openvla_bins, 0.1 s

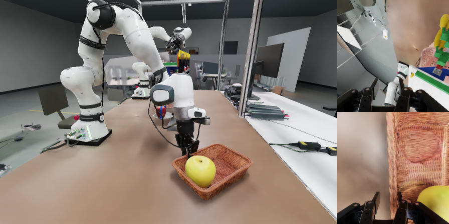R 83 194 684, 8 98 18, 53 11 -84, 38. L -8 -588 1512, -64 70 -31, 75 66 -5, 43. Camera 454, 0 -95 -32

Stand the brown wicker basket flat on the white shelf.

128 128 128 128 128 128 1 128 128 128 128 128 128 127
